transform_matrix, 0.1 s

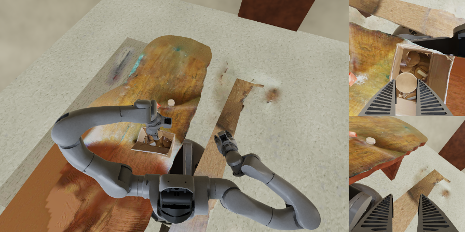R 363 -261 139, 76 1 -65, 32 -88 35, 59. L 323 113 201, 12 -6 -99, -99 3 -12, 46. Camera -190 8 1259, 51 1 -86, 3 -100 1
right matrix: 0.570 0.320 0.757 0.363 0.476 -0.880 0.013 -0.261 0.670 0.353 -0.653 0.139; gripper: 0.059
left matrix: -0.038 -0.992 0.118 0.323 -0.997 0.031 -0.064 0.113 0.060 -0.120 -0.991 0.201; gripper: 0.046

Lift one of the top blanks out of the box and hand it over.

right gripper: 0.060
left matrix: -0.004 -0.992 0.123 0.332 -0.995 -0.009 -0.102 0.106 0.102 -0.123 -0.987 0.200; gripper: 0.045
